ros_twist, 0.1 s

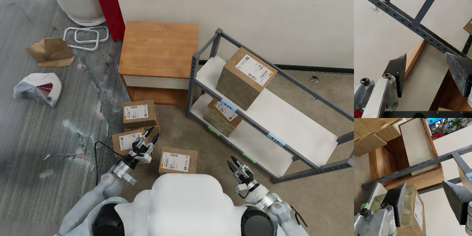R 251 -229 402, 79 61 -10, 26 -19 95, 47. L 357 122 481, 80 -59 6, -30 -50 -81, 47. Camera 46 26 1519, 34 0 -94, 3 -100 1

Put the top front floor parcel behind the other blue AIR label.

right_twist: {linear: {x: -0.142, y: 0.164, z: 0.027}, angular: {x: -0.18, y: -0.22, z: 0.48}}
right_gripper: {position: 0.047}
left_twist: {linear: {x: -0.243, y: 0.045, z: -0.039}, angular: {x: 0.58, y: -0.43, z: -0.20}}
left_gripper: {position: 0.046}
